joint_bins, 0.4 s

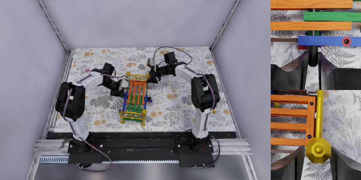R joints 16 115 82 -23 -55 -51, 405 -55 104, 7 88 -46, 100 -8 1, 38. L joints -19 104 70 -45 43 74, 307 108 66, -9 -70 -71, -99 13 -1, 15. Camera -180 10 949, 51 2 -86, 0 -100 -2

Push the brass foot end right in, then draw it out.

128 128 128 128 128 129 116 128 128 128 128 128 128 0
